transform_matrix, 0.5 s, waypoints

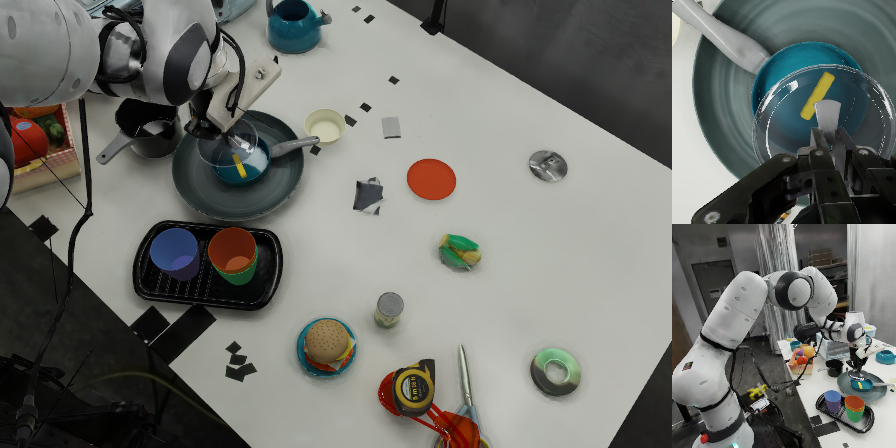R 684 -17 106, 3 -5 -100, -97 24 -5, 12. Camera 192 -431 929, 43 17 -88, 39 -92 1
matrix: -0.242 -0.970 0.034 0.684 -0.969 0.240 -0.051 -0.017 0.042 -0.045 -0.998 0.106; gripper: 0.012

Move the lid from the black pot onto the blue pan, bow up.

matrix: -0.216 -0.975 0.043 0.690 -0.976 0.214 -0.045 -0.030 0.034 -0.051 -0.998 0.092; gripper: 0.000
